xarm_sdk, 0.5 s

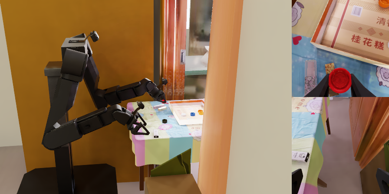R 332 -265 102, 83 1 -56, 1 -100 0, 99. L 501 182 72, 64 20 -74, 30 -95 0, 28. Camera 150 -1693 791, 12 93 -34, 99 -13 0
right.set_servo_cartesian([331.7, -264.8, 101.6, 179.9, -55.9, 0.8])
right.set_gripper_position(845)
left.set_servo_cartesian([501.3, 181.9, 71.6, -179.8, -42.1, 17.5])
left.set_gripper_position(240)

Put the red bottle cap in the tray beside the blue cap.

right.set_servo_cartesian([331.7, -264.6, 101.4, 179.9, -55.9, 0.9])
left.set_servo_cartesian([566.9, 158.7, 78.2, -179.9, -41.7, 11.3])
left.set_gripper_position(151)
